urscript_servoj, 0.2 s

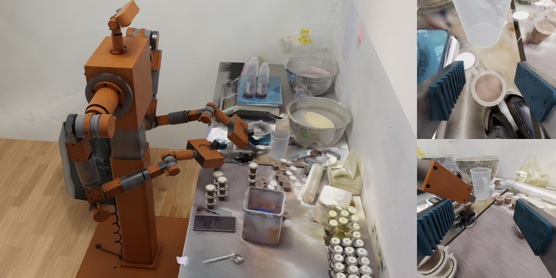R joints 92 -97 -119 -98 9 28 -14, 410 57 143, 80 56 -23, 57 -82 0, 63. L joints -84 -109 116 -111 35 68 -18, 527 228 54, 72 1 -69, 2 -100 1, 51. Camera 505 -1558 1309, -9 82 -56, 99 11 0
servoj([1.6098, -1.6925, -2.0724, -1.7165, 0.1620, 0.4901, -0.2513]) # right
rq_move(74) # right
servoj([-1.4697, -1.9023, 2.0295, -1.9316, 0.6137, 1.1834, -0.3215]) # left
rq_move(108) # left

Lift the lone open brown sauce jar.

rq_move(75) # right
servoj([-1.4638, -1.8964, 2.0217, -1.9079, 0.6139, 1.1574, -0.3325]) # left
rq_move(110) # left
